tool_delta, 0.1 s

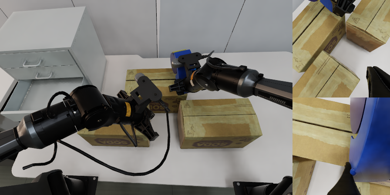R 113 501 357, -10 88 46, 98 0 21, 58. L -21 425 208, 44 84 32, 57 1 -82, 0. Camera 705, -6 84 53, 100 8 0

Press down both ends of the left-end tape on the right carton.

R504558499499493496460 L522532549495496507500
